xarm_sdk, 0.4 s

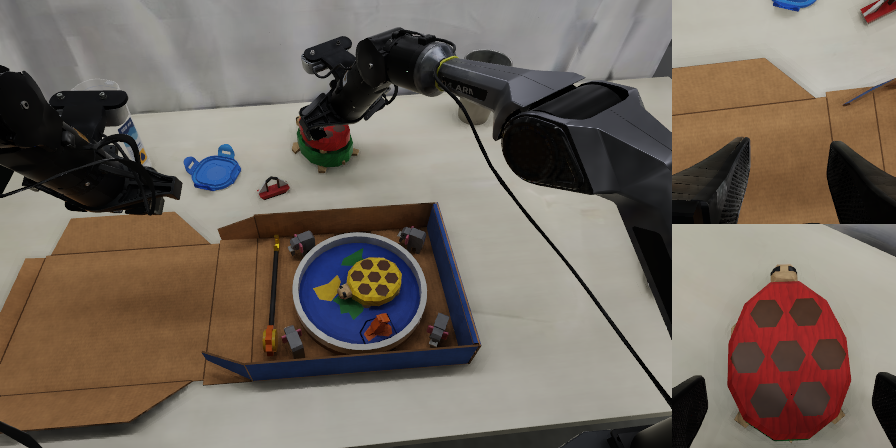R 552 -2 87, 50 29 -82, 51 -86 0, 94. L 317 259 164, 40 -6 -92, -17 -99 -1, 44. Camera -49 37 548, 63 -4 -78, -9 -100 -2
right.set_servo_cartesian([551.9, -1.5, 87.4, 180.0, -35.3, 30.4])
right.set_gripper_position(804)
left.set_servo_cartesian([317.0, 258.9, 163.9, -179.7, -23.7, -9.8])
left.set_gripper_position(379)

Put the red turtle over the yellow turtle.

right.set_servo_cartesian([555.7, 0.9, 84.9, 179.8, -35.7, 31.0])
right.set_gripper_position(811)
left.set_servo_cartesian([317.0, 258.9, 163.8, -179.6, -23.7, -9.9])
